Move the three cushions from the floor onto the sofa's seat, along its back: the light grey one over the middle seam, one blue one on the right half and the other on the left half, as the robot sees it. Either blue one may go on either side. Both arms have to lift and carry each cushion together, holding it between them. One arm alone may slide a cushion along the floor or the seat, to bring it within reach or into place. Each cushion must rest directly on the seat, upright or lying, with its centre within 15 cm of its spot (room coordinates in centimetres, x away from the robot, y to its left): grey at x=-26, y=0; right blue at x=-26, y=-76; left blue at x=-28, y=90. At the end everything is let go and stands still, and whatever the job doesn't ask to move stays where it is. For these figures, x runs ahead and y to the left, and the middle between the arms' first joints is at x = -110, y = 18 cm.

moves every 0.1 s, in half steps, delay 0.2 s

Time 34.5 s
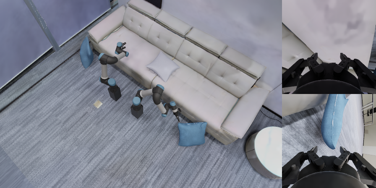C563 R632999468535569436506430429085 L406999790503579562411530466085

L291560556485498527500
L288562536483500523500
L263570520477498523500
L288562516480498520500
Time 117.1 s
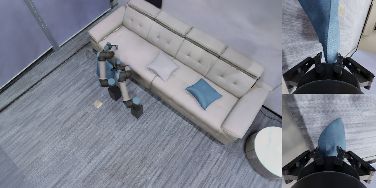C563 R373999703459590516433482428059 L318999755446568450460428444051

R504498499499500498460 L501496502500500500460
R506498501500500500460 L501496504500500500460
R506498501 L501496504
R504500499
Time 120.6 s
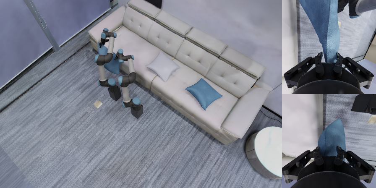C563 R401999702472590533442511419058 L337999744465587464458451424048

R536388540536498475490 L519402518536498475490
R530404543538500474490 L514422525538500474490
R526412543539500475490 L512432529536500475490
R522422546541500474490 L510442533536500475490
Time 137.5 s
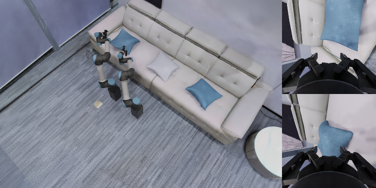C563 R427999759519545587488589457085 L356999810541564565471577443085

done
